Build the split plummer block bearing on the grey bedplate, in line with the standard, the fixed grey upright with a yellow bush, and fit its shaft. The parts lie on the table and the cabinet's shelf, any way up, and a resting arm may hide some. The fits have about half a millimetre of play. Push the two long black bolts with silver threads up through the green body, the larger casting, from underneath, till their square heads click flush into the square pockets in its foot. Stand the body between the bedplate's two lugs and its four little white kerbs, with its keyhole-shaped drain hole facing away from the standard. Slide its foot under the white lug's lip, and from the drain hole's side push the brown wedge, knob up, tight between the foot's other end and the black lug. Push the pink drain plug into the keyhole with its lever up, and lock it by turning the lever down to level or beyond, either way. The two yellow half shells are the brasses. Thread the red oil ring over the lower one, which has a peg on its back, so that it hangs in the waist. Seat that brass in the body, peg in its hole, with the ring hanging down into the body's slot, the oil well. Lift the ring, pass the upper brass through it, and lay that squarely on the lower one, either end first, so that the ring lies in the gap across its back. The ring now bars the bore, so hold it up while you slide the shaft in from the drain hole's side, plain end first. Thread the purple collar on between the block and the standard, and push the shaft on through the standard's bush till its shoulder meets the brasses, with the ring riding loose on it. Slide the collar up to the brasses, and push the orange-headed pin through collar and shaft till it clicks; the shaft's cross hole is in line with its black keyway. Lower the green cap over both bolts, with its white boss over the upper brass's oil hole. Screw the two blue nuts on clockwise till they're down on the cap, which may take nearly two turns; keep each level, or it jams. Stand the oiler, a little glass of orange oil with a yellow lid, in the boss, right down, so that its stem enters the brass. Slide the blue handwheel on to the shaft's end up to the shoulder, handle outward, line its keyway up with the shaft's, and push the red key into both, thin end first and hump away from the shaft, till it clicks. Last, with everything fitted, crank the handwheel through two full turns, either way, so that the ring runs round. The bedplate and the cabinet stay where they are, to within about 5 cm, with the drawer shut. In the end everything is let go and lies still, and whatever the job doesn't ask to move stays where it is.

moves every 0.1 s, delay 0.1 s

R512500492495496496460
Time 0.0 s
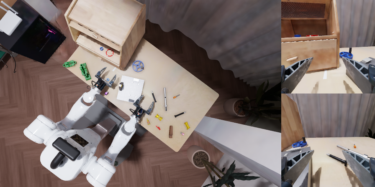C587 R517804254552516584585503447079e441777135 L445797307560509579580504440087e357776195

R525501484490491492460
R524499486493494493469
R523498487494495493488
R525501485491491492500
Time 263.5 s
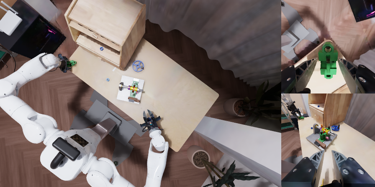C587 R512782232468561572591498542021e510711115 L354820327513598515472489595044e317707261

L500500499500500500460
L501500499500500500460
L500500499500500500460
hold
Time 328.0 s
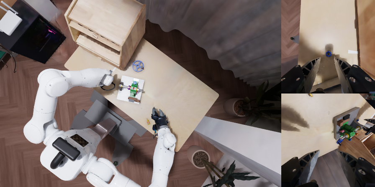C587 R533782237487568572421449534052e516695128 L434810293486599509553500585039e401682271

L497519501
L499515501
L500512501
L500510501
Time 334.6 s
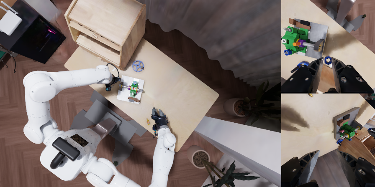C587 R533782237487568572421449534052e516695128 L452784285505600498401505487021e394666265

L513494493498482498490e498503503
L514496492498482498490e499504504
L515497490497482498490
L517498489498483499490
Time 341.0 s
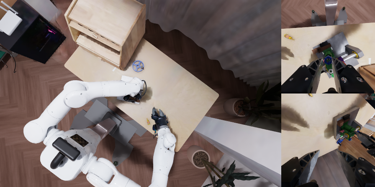C587 R533782237487568572421449534052e516695128 L486789263490599489423500564022e422691259

L500505500e497509507
L500505499
L500505500
L500503500
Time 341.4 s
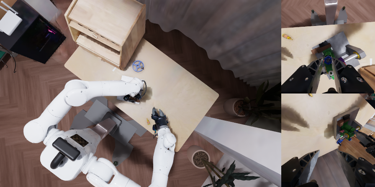C587 R533782237487568572421449534052e516695128 L486791263490599489423500564022e421693260

hold
hold
hold
L500500500500500500517
L500500500500500500517
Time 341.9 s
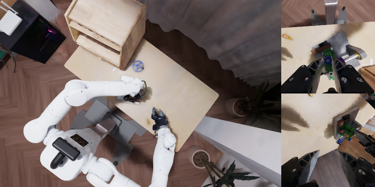C587 R533782237487568572421449534052e516695128 L486791263490599489423500564028e421693260

L500500500500500500510
hold
hold
hold
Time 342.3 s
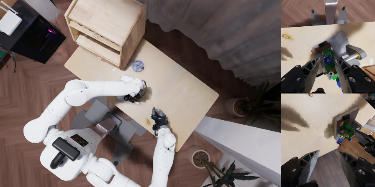C587 R533782237487568572421449534052e516695128 L486791263491599488421500561038e421693260

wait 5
L500500499500488500500
L500500499500476500500
L498499500500473500500
L498499500500473501500
L498499500500474501500
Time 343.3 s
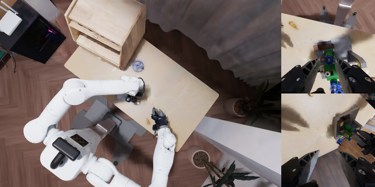C587 R533782237487568572421449534052e516695128 L486791263496599486405500530038e419692262

L499499500500474500500
L499499499500473500500
L499499498500473500500
L500499498500473500500
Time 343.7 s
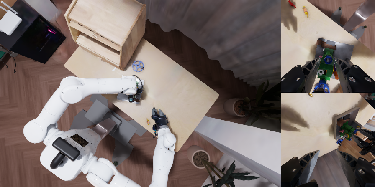C587 R533782237487568572421449534052e516695128 L486791263502599486401499483038e416690265

L500498498499473500500e489500509
L500498498499474499500e488501510
L500499497499474499500
L499499496499474500500
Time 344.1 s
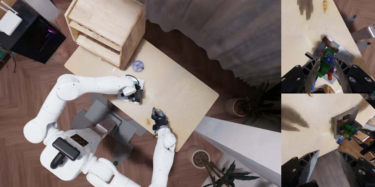C587 R533782237487568572421449534052e516695128 L486791264507599488414500449038e412690267

L500499497499474500500
L500500497500473500500
L500500497500473500500
L500499496499474500500
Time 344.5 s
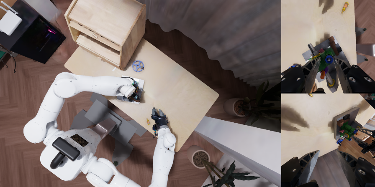C587 R533782237487568572421449534052e516695128 L486791264511599493446501416038e408693271

L500499496499474499500
L501499496499474499500
L501499495498474500500e498501501
L501499497499473500500e502493497
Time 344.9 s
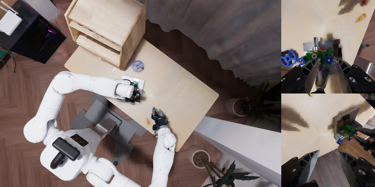C587 R533782237487568572421449534052e516695128 L486791263514599497484499401038e405696273

L500500501501473500500
L499501499501473500500
L499501499501473500500e511479488
L499501500501474501500e512479487
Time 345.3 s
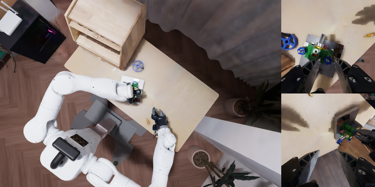C587 R533782237487568572421449534052e516695128 L487791262514599502526498404038e407692271

L498501504502474501500
L499501502501473500500
L499500501500473501500
L500500499500473501500
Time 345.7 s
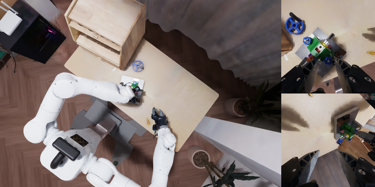C587 R533782237487568572421449534052e516695128 L486791263511599509563500422038e409692270

L501500501501473500500e494535513
L502500496499485499500
L503499496498497499500
L502498499
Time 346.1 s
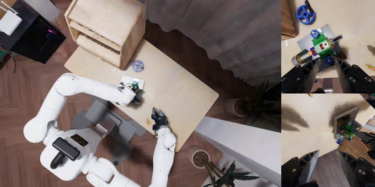C587 R533782237487568572421449534052e516695128 L486791263509599511576500435038e409697271

hold
L501499500500500499495
L501499500500500499495
L500500500500499500495
